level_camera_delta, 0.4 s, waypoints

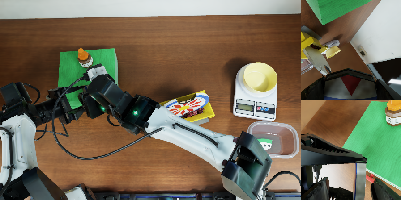R -194 689 276, -68 59 44, 72 41 56, 41. L -209 708 281, 74 40 54, -26 -57 78, 57. Camera 906, -1 94 35, 100 1 0

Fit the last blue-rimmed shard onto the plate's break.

R503504503498501500501 L500500500500500500494
